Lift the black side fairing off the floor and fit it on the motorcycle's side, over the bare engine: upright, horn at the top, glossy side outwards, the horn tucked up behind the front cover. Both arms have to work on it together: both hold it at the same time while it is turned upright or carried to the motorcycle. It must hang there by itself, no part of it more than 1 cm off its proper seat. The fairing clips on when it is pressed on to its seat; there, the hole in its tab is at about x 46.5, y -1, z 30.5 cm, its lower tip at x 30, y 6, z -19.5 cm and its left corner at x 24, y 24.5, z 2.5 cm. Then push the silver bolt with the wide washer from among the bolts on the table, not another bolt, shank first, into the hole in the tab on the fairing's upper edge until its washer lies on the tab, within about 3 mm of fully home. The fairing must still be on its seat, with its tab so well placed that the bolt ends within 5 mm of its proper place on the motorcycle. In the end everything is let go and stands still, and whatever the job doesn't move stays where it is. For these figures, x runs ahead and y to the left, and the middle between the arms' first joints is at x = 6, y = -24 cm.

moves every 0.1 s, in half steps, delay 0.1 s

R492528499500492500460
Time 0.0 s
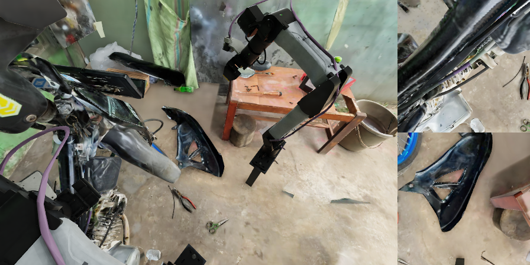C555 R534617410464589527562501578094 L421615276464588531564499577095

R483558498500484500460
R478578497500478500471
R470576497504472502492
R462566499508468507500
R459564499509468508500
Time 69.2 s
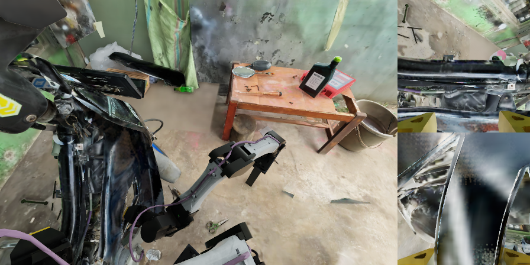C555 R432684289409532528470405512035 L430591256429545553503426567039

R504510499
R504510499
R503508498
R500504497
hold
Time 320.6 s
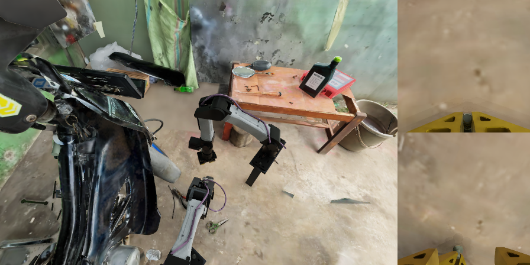C555 R511757378500600498597501526036 L514779355522556580596499474005

L500518497
L497524490
L496526485
L498524487
L497522490
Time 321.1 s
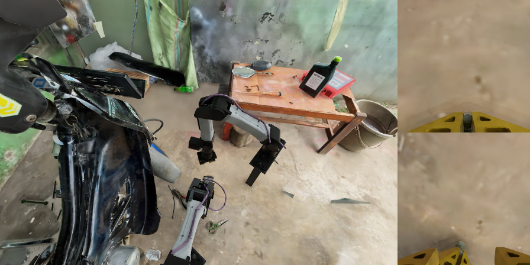C555 R511757378500600498597501526036 L515780356523555581596499474005

L497522490
L498522487
L496524485494500502496
L496526485494500502496
L498524487494502502496
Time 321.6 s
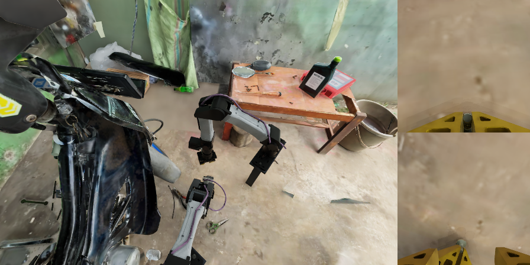C555 R511757378500600498597501526036 L515781357523554581596499474005

L496524485494502502496
L496524485494500502496
L496524485494500502496
L496526485494500502496
L496524485494500502496
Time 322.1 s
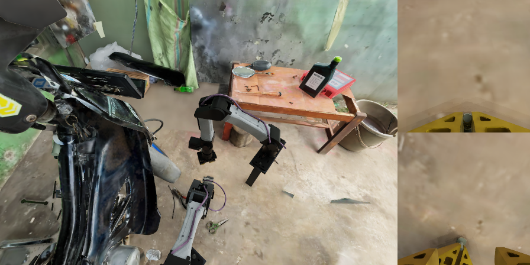C555 R511757378500600498597501526036 L515782357523554581596500473005

L496522485494500502496
L496522485493500500496
L498520487493500500496
L498520487493500500496
L498518487494500502496
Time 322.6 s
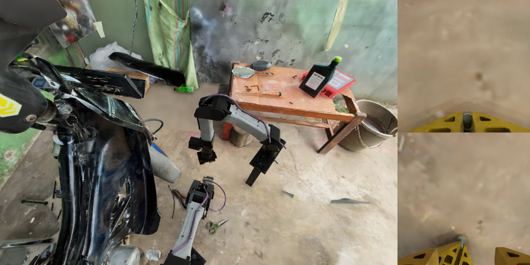C555 R511757378500600498597501526036 L515782357523554581596500473005

L497514490
L500500500500500500496
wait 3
L500500500500500500526
L500500500500500500526
L500500500500500500519
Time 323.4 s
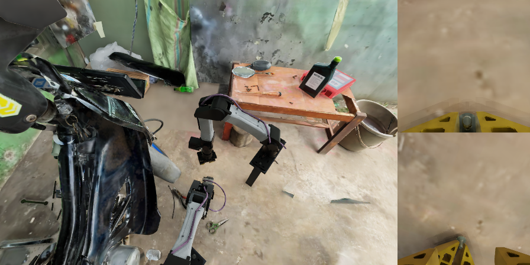C555 R511757378500600498597501526036 L515783356523554581596500473029

L500496503
L501494504
L501494504
L501494504
L501492504
L500490500
L499488496
L496482488
